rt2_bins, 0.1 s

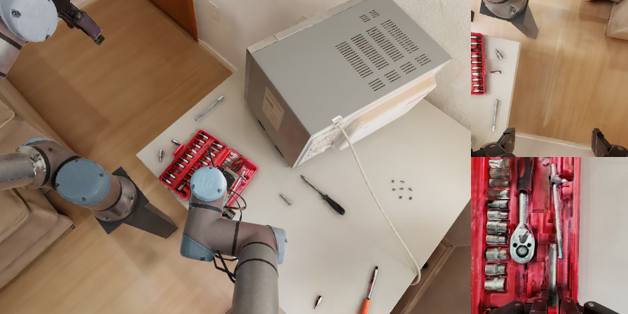R 228 46 32, 0 0 -100, 21 -98 0, 12. L 250 534 374, 18 4 -98, -22 97 0, 88. Camera 160 -116 928, 24 26 -93, 74 -67 0

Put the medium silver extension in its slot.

0 128 128 128 128 128 128 247 128 128 128 128 128 128 1
